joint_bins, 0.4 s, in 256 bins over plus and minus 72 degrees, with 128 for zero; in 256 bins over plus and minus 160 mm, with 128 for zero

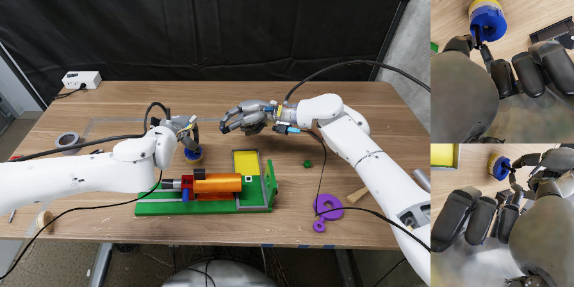R joints -29 -25 -24 -75 3 1 51, 569 1 140, -47 78 -42, -84 -24 49, 20, tips -54 -150 226, -52 -176 224, -27 -140 130, -8 -146 122, 9 -152 116. L joints 7 46 84 -117 6 61 4, 567 80 68, 6 -16 -99, 95 30 1, 10, tips -54 161 215, -56 180 215, -28 152 127, -8 158 118, 9 162 111. Camera 64 4 642, 67 3 -74, 2 -100 -2

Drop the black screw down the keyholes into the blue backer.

128 128 128 128 128 128 128 60 128 128 128 128 128 128 128 128 128 128 128 128 128 128 128 129 127 128 130 128 127 129 6 128 128 128 128 128 128 128 128 128 128 128 128 128 128 128
